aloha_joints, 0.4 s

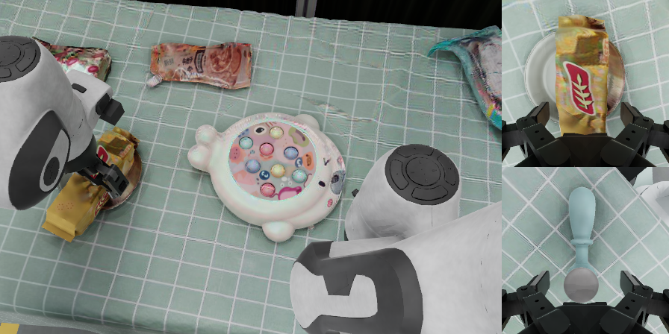R joints 7 5 9 -163 -1 168 105, 345 -146 45, 0 1 -100, -73 68 0, 85. L joints 16 7 -11 -158 5 164 -28, 389 280 51, 0 0 -100, -28 -96 0, 85. Camera 115 -31 840, 40 8 -91, 19 -98 0
[0.288, 0.119, -0.192, -2.750, 0.082, 2.865, -0.482, 1.00, 0.126, 0.088, 0.156, -2.843, -0.018, 2.936, 1.835, 1.00]

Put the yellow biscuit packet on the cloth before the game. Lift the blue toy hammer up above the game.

[0.282, 0.134, -0.179, -2.742, 0.090, 2.870, -0.487, 1.00, 0.132, 0.107, 0.137, -2.828, -0.075, 2.936, 1.887, 1.00]
